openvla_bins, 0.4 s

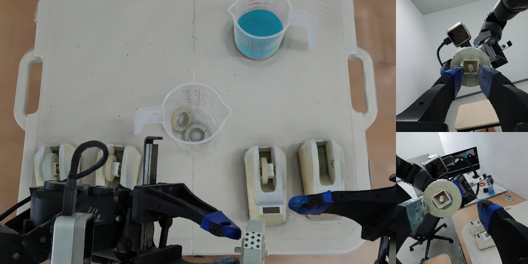R 71 83 367, -95 -31 -1, 27 -82 50, 55. L 26 90 373, 84 3 -54, -6 100 -3, 17. Camera 733, -3 -29 -96

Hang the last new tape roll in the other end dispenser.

129 106 139 108 179 138 153 128 112 155 127 114 103 0
